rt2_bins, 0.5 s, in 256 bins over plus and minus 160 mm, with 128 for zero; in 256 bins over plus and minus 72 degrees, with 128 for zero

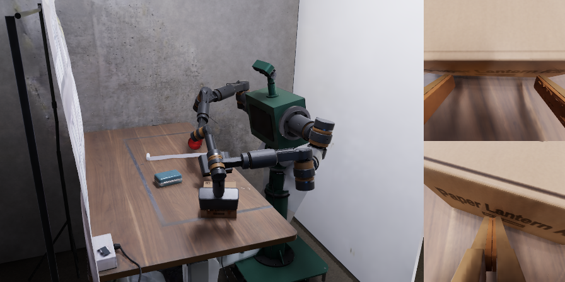R 403 260 37, 2 69 -72, 100 -3 0, 0. L 496 476 44, -21 -53 -82, -93 37 0, 72. Camera 963 1675 803, -32 -88 -34, -94 34 0

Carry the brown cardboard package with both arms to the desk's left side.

0 125 119 131 128 128 128 255 132 136 131 128 128 128 0
